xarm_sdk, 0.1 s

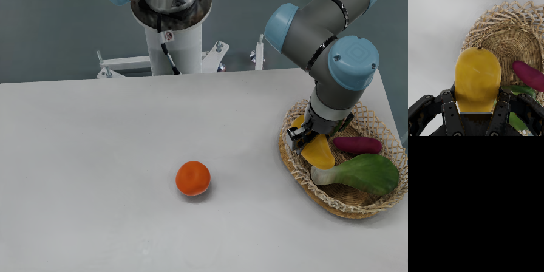R 367 508 112, 0 0 -100, -71 70 0, 59. Camera 855 461 973, -43 -18 -89, -39 92 0
arm.set_servo_cartesian([366.6, 507.7, 112.2, -179.9, -0.3, -134.6])
arm.set_gripper_position(567)

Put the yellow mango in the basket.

arm.set_servo_cartesian([322.3, 519.1, 117.2, -179.9, -0.3, -116.1])
arm.set_gripper_position(179)
